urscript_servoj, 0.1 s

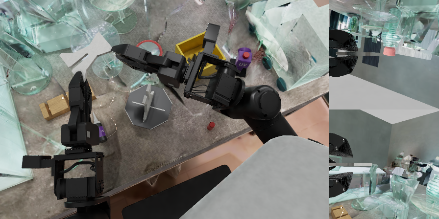R joints -5 -12 15 -119 -106 26 -26, 501 38 297, 69 72 -7, 6 -15 -99, 30. L joints 15 36 -20 -132 119 -20 0, 485 141 281, 95 -30 9, -5 15 99, 8. Camera 171 56 836, 28 -12 -95, -38 -92 0
servoj([-0.0872, -0.2167, 0.2656, -2.0716, -1.8512, 0.4497, -0.4563]) # right
rq_move(172) # right
servoj([0.2629, 0.6289, -0.3576, -2.3113, 2.0831, -0.3530, -0.0051]) # left
rq_move(233) # left

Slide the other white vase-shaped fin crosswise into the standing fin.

servoj([-0.1613, -0.2564, 0.3654, -2.0255, -1.8547, 0.3413, -0.4363]) # right
rq_move(173) # right
rq_move(255) # left
